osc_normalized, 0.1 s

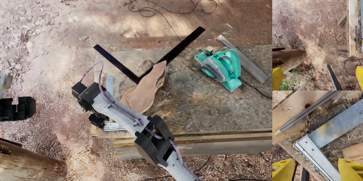R 321 125 73, 6 -5 -100, 85 -53 8, 57. L 277 367 318, 46 2 -89, 3 -100 0, 94. Camera 45 5 814, 48 -2 -88, -4 -100 0

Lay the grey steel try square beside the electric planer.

[-0.028, -0.048, -0.006, -0.063, 0.026, 0.164, -0.22, 0.000, 0.000, 0.000, 0.000, 0.000, 0.000, -1.00]
